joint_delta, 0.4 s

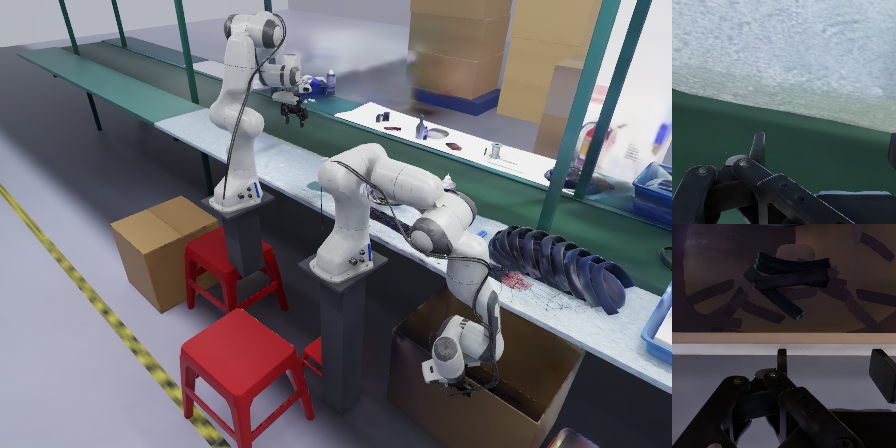R joints -90 86 6 -92 83 161 6, 83 -731 364, 42 0 -91, 0 -100 0, 63. L joints 5 14 21 -127 -9 140 19, 493 544 861, 0 0 -100, -21 98 0, 88. Camera -917 -1127 1675, 60 59 -54, 70 -71 0

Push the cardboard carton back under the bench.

R469472485461496459467500
